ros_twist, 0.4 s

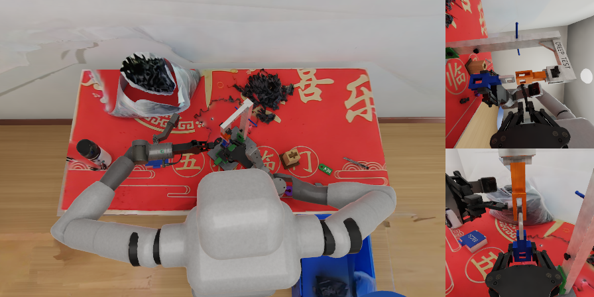R 362 13 170, 74 67 -8, 67 -74 1, 32. L 329 67 253, 5 -100 2, -1 2 100, 10. Camera 0 44 1200, 32 -1 -95, -5 -100 0

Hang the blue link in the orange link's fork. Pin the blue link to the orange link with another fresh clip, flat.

right_twist: {linear: {x: 0.001, y: 0.004, z: 0.004}, angular: {x: 0.02, y: 0.00, z: 0.00}}
right_gripper: {position: 0.000}
left_twist: {linear: {x: -0.003, y: -0.014, z: -0.006}, angular: {x: -0.11, y: -0.11, z: 0.18}}
left_gripper: {position: 0.000}
